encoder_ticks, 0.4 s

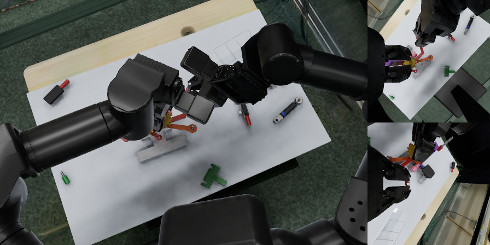R joints -69 -56 62 -118 -110 64 -37, 450 -117 124, 42 35 -84, 66 -75 2, 16. L joints -104 20 -99 -108 15 38 -80, 399 -22 163, -3 -1 -100, -66 75 1, 16. Camera 131 40 1046, 25 -12 -96, -39 -92 1
1262,1412,2752,707,794,2781,1621,16,861,2275,918,819,2216,2485,1142,16

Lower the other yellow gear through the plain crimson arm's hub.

1253,1423,2755,723,792,2794,1627,0,869,2274,917,835,2220,2476,1140,0
